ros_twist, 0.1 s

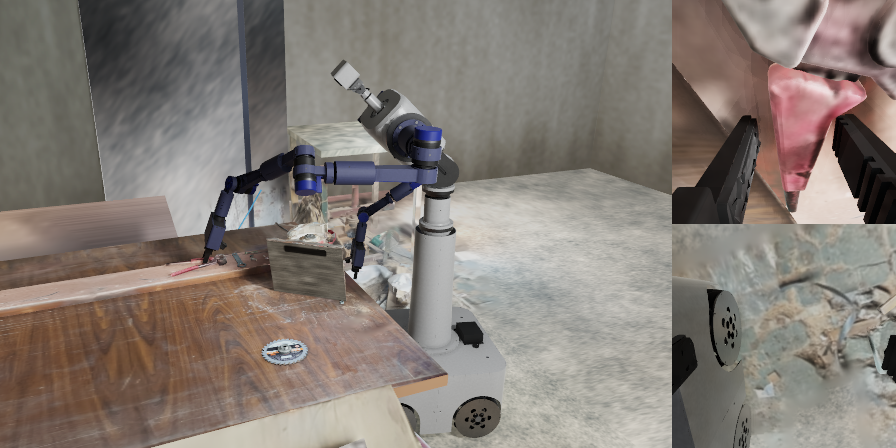R 227 -421 -327, 14 1 -99, -3 -100 -1, 82. L 847 190 43, 37 4 -93, -11 99 0, 31. Base. Camera 617 2144 867, -11 -93 -34, -99 12 0

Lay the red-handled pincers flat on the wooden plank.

right_twist: {linear: {x: 0.000, y: 0.000, z: 0.000}, angular: {x: 0.00, y: 0.00, z: 0.00}}
right_gripper: {position: 0.082}
left_twist: {linear: {x: -0.014, y: -0.016, z: 0.007}, angular: {x: 0.01, y: -0.01, z: -0.06}}
left_gripper: {position: 0.031}
cmd_vel: {linear: {x: 0.000, y: 0.000}, angular: {z: 0.00}}
